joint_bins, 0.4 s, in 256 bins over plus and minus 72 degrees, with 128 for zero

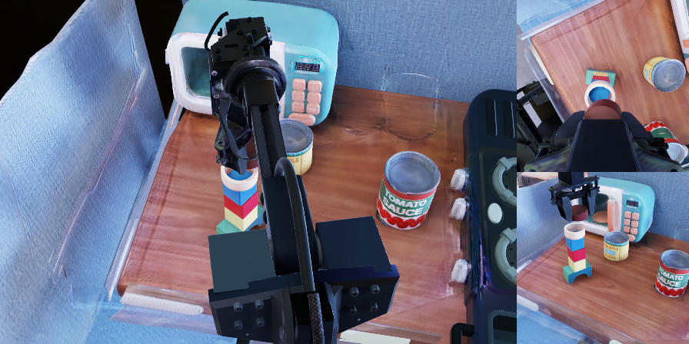R joints 20 9 0 0 78 -49, 325 116 176, 1 0 -100, 93 -37 1, 42. Camera -108 13 730, 58 12 -80, 21 -98 0

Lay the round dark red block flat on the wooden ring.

128 130 129 128 129 127 0
